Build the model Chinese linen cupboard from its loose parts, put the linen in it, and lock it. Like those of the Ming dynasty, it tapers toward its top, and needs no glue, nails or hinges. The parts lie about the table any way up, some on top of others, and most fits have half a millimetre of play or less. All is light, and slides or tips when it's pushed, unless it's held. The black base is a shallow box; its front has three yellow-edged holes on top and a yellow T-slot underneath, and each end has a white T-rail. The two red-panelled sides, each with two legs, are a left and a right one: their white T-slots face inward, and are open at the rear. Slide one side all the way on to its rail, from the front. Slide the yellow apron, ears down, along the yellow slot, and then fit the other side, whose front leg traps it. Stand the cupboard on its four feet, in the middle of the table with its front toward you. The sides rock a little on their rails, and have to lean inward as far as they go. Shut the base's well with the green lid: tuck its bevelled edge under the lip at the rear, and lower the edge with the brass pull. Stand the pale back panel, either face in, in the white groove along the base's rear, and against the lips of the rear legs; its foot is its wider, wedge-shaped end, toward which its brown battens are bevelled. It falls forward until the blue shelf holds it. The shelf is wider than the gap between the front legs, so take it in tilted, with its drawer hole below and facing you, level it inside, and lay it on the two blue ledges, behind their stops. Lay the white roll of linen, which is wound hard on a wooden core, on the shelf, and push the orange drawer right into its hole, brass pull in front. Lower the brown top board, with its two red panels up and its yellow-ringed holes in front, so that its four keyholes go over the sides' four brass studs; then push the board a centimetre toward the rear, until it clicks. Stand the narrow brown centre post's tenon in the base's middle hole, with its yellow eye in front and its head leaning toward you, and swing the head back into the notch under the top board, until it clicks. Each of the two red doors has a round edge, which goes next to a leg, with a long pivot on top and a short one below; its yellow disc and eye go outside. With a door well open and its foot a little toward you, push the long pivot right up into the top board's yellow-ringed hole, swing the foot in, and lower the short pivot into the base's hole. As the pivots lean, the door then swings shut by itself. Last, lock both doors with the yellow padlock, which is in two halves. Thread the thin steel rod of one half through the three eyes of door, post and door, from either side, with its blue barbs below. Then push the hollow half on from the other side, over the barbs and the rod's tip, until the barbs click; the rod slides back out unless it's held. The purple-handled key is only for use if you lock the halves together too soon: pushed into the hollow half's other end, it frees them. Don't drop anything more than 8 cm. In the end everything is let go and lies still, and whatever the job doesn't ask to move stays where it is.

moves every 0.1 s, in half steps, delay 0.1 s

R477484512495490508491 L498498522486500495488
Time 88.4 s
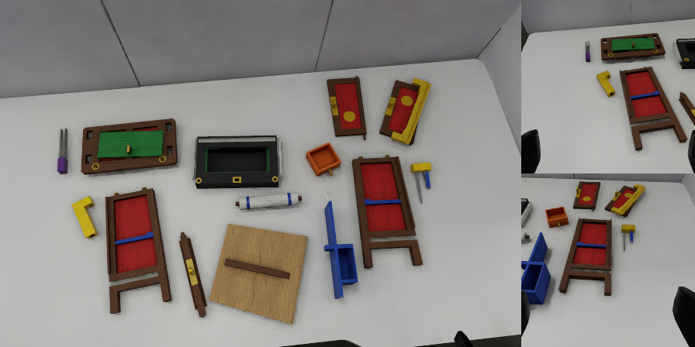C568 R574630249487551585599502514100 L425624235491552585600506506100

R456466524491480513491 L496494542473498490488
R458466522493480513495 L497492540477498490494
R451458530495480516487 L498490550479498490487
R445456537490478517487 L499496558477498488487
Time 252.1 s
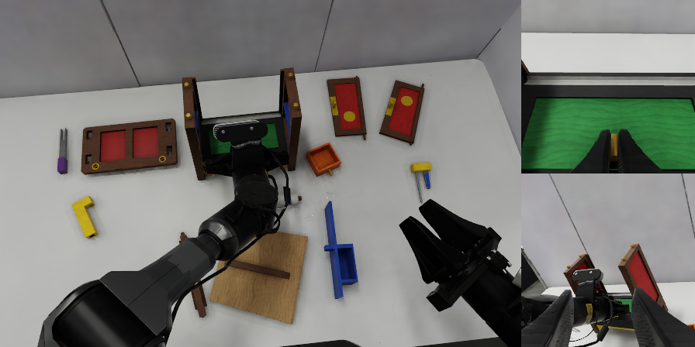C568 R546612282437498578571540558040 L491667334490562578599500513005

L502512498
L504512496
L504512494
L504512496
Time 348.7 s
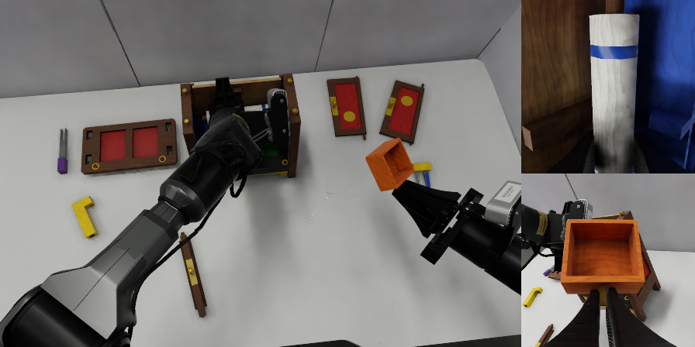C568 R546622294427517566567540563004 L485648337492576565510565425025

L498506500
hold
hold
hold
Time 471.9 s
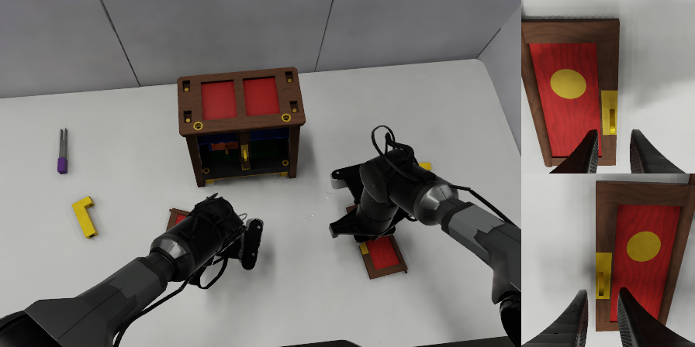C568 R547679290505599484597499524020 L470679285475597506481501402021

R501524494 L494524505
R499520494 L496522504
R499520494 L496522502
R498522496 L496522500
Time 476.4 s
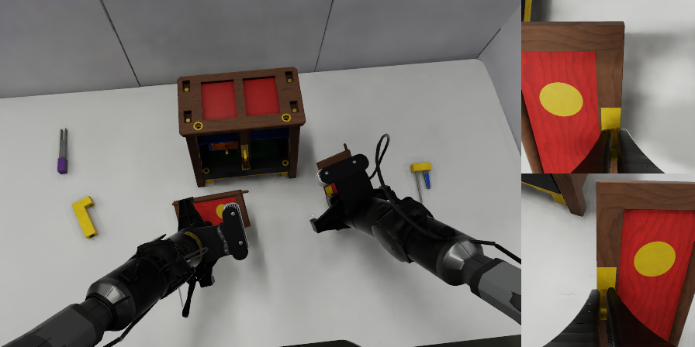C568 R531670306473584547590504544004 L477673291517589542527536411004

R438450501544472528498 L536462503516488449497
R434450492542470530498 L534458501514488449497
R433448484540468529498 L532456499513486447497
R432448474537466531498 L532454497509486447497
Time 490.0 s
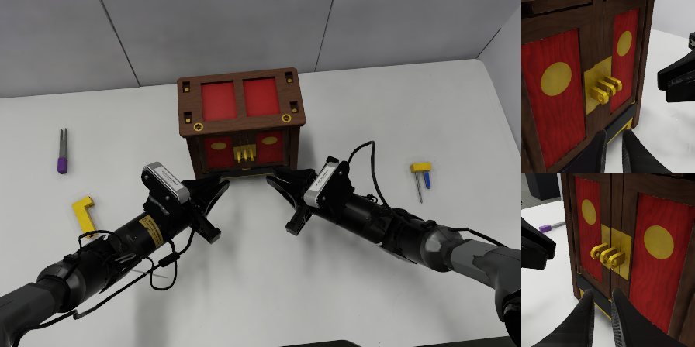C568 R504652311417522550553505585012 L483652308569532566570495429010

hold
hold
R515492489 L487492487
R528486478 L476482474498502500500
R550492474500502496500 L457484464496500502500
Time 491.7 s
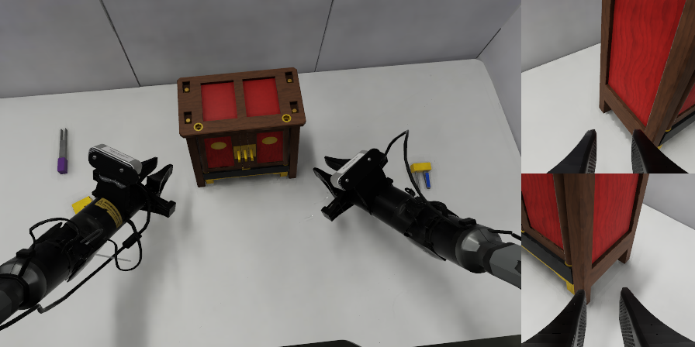C568 R527661319441549564570493571022 L456657317539551577589500455023

R556530531486522481500 L442536521481474510500
R562534527482524478505 L436540519477472512500
R568538528478528476500 L430542518473470512500
R555532519481524482500 L445536511477476510500
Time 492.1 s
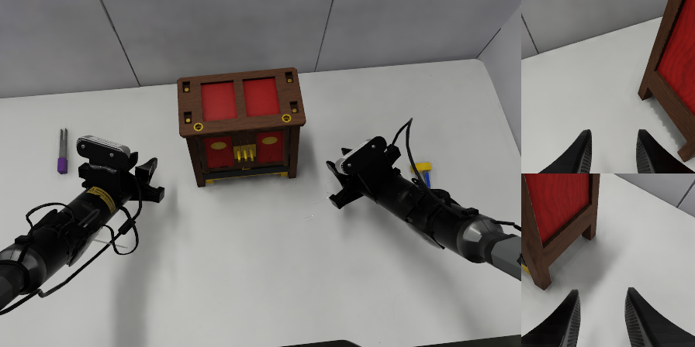C568 R536665325456561566577488562031 L446661323523560576595501470029

R561534515479526482500 L439538505475474508507
R567536516476528480500 L433540504471470508507
R579538517470532477507 L426544502467466507508
R583538513466534477507 L422546497463462505505
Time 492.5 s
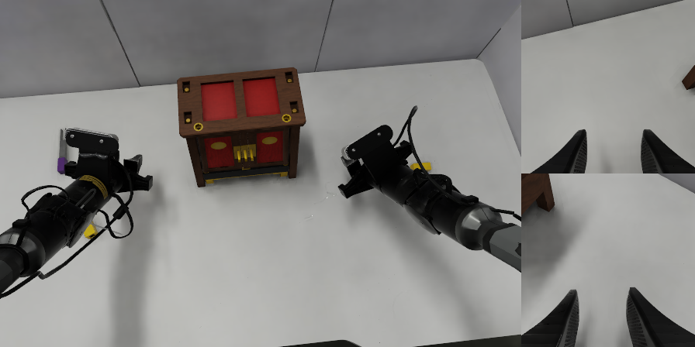C568 R543669328470569565583485554033 L438665325512568572598503481036

R582536505464534481508 L425546490462462503506
R580534501463534483505 L429544484462462501500
R577530497461532487508 L436540476460466499506
R575526494459532488506 L442538473460466497500
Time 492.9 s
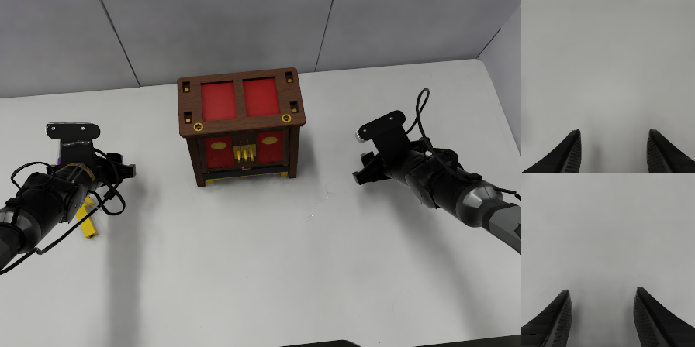C568 R557674331491583555590483540044 L424671326495581558600503504044

R571522494458532492507 L449534467458466494506
R569518494458532494500 L453532464458468492500
R569514494458532498500 L457528460459468490500
R569510494456532500500 L464524457459470488500
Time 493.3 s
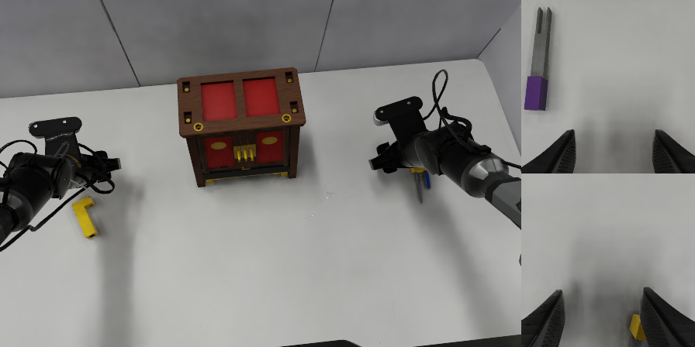C568 R568676333503593538595485528051 L416675324489591540598503522051

R565506492455530506500 L470518455459472484500
R557502487457528508500 L478512456461474485500
R540502483467520509500 L485508463469482487500
R526498474469514509500 L491506463471484487500
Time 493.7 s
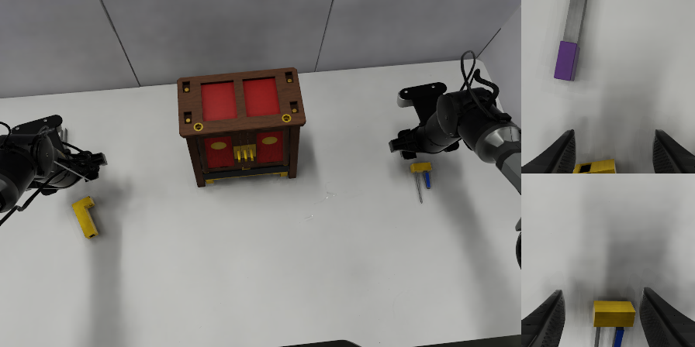C568 R578676334506598518599491515051 L410677320491597522593500537051

R517496469469512511500 L495504463471486485500
R513494467469510511500 L497502464471486485500
R509496469475508510500 L499502468477490490500
R504500476483504507500 L503502468479492490500
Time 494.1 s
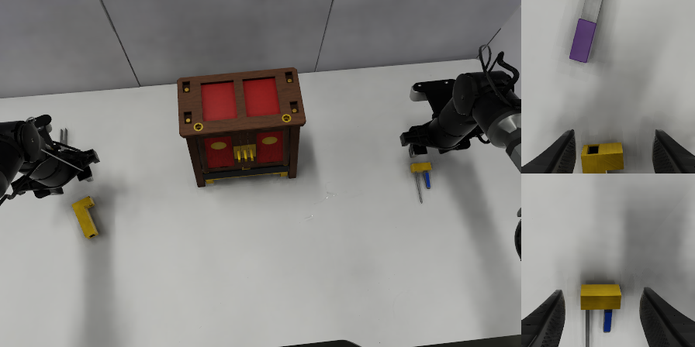C568 R582675332502600505600498509051 L409676317496599511590498544051

R499502484490504503500 L505500468479492488500
R499502488492502503500 L505498466477492486500
R499502490494502503500 L505498466477492486500
R499502488494502501500 L505498468479494490500
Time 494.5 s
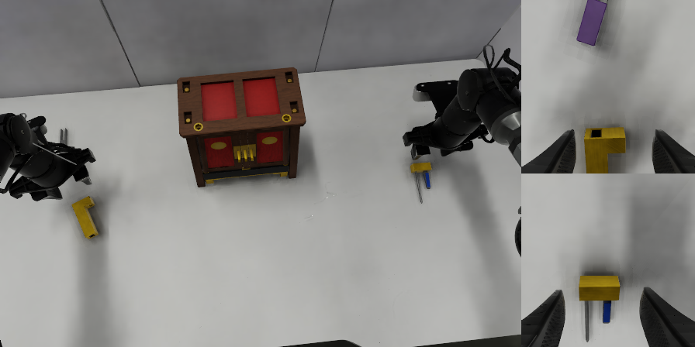C568 R582674331501600501600499509051 L409676314502600503587497549051

R499502490 L504500474485496493500
R501502494 L504502480488498497500
R500502496 L503504484492500497500
L501504486492500499500
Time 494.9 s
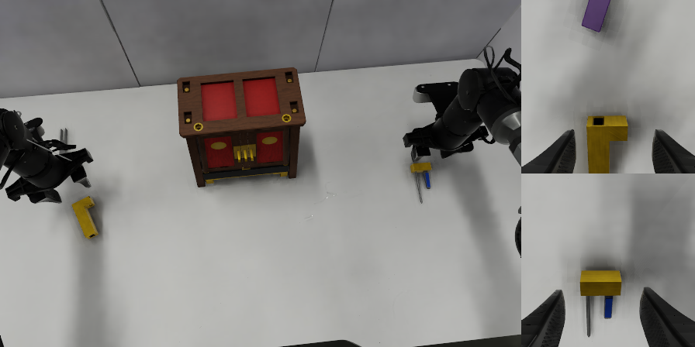C568 R582675330500600499600500508051 L409675313505600499586496551051

L501504486492500499500
L501504484492500499500
L501504486494500499500
L501502492
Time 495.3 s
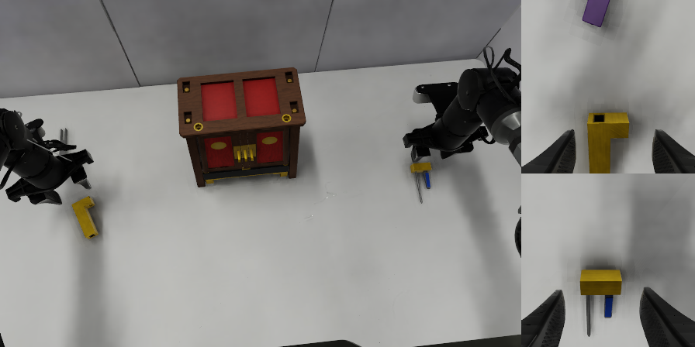C568 R582675330500600499600500508051 L410675312506600497586496551051

L501502494
L501502494
L500502496
hold
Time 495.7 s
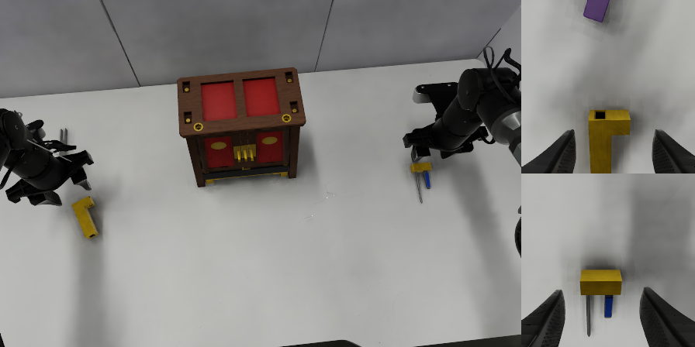C568 R582675330500600499600500508051 L410675311506600496586497551051

hold
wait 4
R500516498496500502500 L500514500496500500500
R500530496494500501500 L500528498492500497500
R500532498494502501500 L500532498492500497500
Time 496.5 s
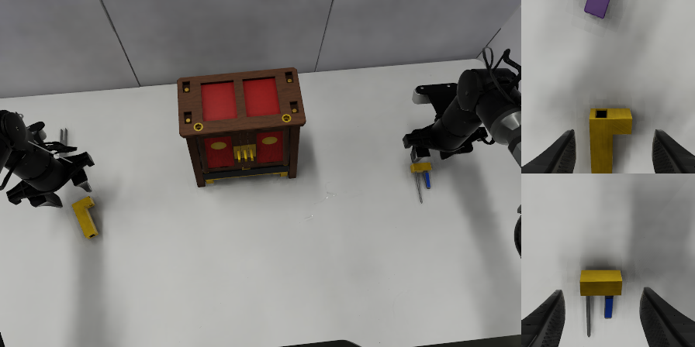C568 R582675330500600499600500508051 L410676311506600495586497551051

R500528500496502502500 L500528500494500497500
R500522502498500502500 L500522502496502500500
R499516506498500502500 L500518504496502500500
R499510508 L500512504
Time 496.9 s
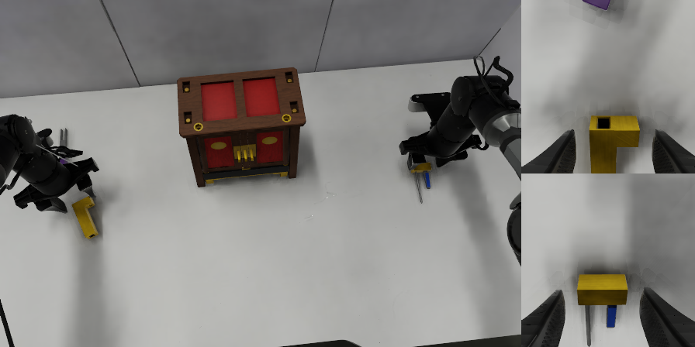C568 R582681328499600494600501508051 L410681310507599490586499551051

R499510508 L500512504
R500510504500500500500 L502512502498500498500
R499512506 L502516502496500498500
R499512506500500500500 L502514504
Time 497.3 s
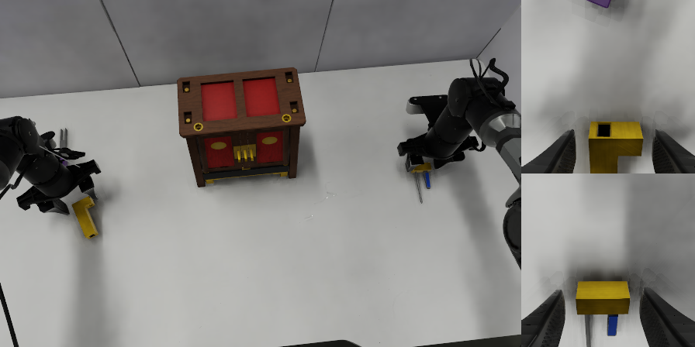C568 R582683328499600492600502507052 L410684309507599488586499551051

R499506508 L502508504
R501500510 L502502504
R501496510 L502498504
R499494508 L500498504
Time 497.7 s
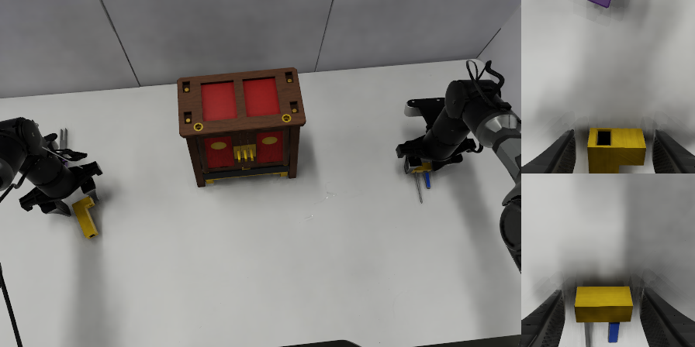C568 R582685328499600491600502507052 L410686309508599487586500551051

R501496508 L500498504
R501496508 L500498504
R499496506
R500498504
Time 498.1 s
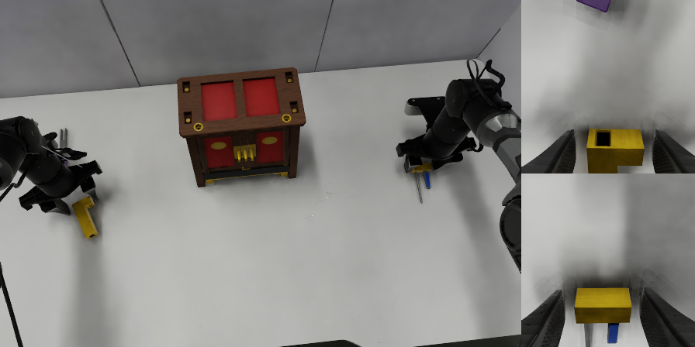C568 R582685328499600491600502507052 L410686310508599487586500551051

hold
hold
R500498502500500500460 L502500500500500500460
R500498500500500500460 L502500500500500500460
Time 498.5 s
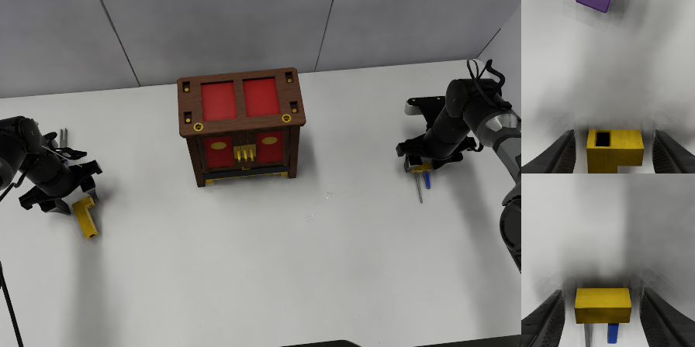C568 R582685328499600491600502507052 L410686310508599487586500551051

R500500500500500500462 L502500500500500500463
R500500500500500500466 L500500500500500500465
R500500500500500500466 L500500500500500500465
R500500498498500500466 L500500500500500500465
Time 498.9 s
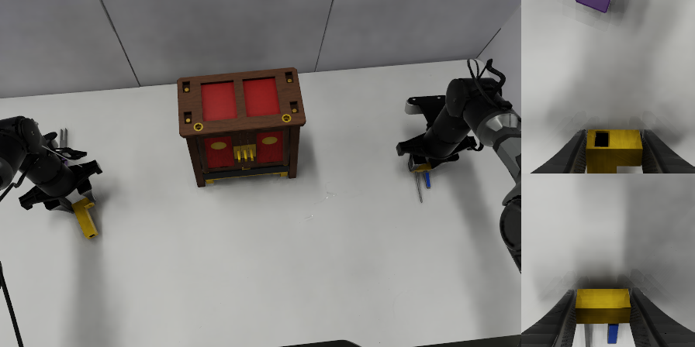C568 R582685329499600492600502507035 L410686310508599487586500551036

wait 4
R496478498502498500490 L500478500504500500490
R494456497506498499490 L500456500506500503490
R478438504510500501490 L515436509512498501490
R465430507514504503490 L531424519518494502490
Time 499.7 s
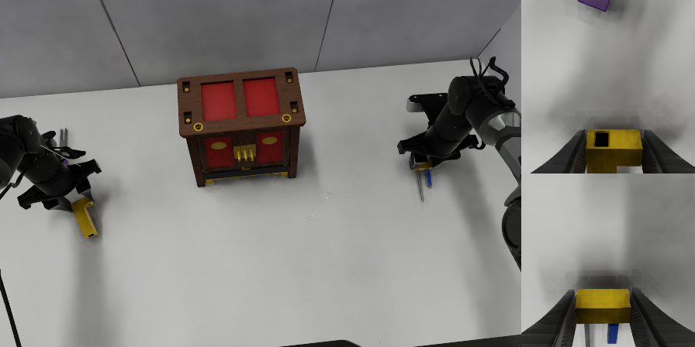C568 R582682329499600494600501507035 L410683310508599489586499551036

R440450501513508507490 L555432513522490498490
R420470495515510509490 L576444506526486496490
R410486492517512512490 L584454505529484494490
R406494494521516514490 L586462507533480493490
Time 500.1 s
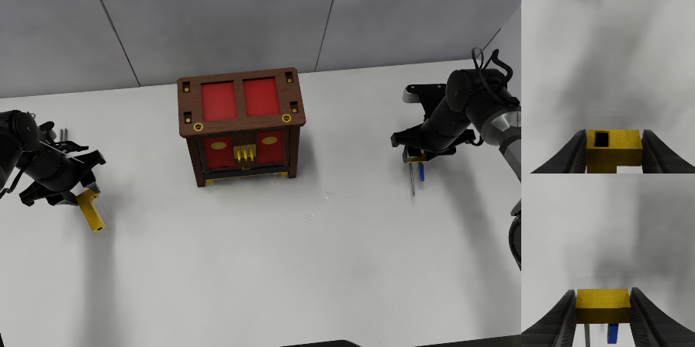C568 R574674329496600500600504503035 L418673310509600498583494555036

R404494496523518516490 L586464505533480491490
R406494494523520518490 L582466503533480489490
R404496492522522520490 L582466499533478487490
R405496490524526520490 L585468495533474485490
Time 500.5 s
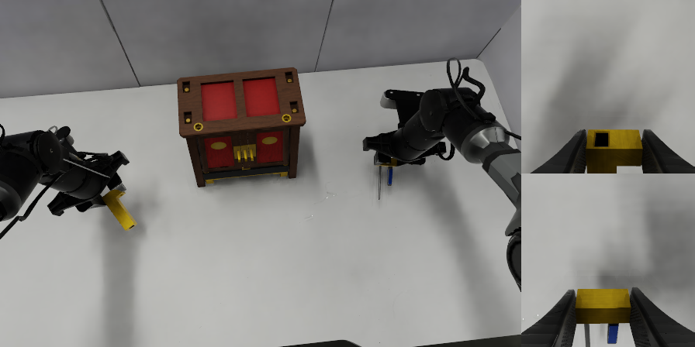C568 R559675327489599511599512495035 L432669309513598513577482561036

R420494493521522518490 L570472498529478486490
R422494491522524520490 L571472496531474485490
R419494489524528524490 L573472492534472481490
R417492487526532526490 L573472486536466477490
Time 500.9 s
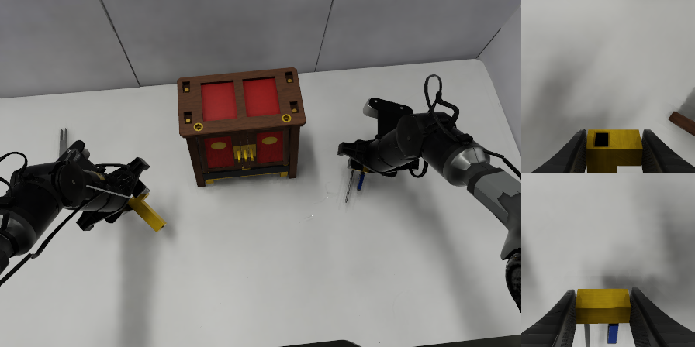C568 R547675325482596523596522483035 L444666306517594528567468567036

R419490487526536528490 L569472486538466475490
R429488486524536528490 L559474487538464475490
R435486486524536530490 L549472488536464473490
R445482487524536530490 L539472489536462473490
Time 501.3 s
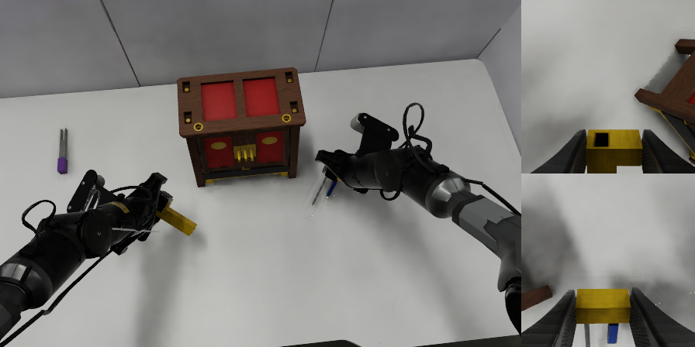C568 R534676321475589537587538469035 L455665301522586546549449571036

R451480488524534530490 L529472490536464475490
R459476488526534530490 L519472494538462477490
R465474489526534530490 L512470495540462475490
R473472490526534530490 L504468498540464477490
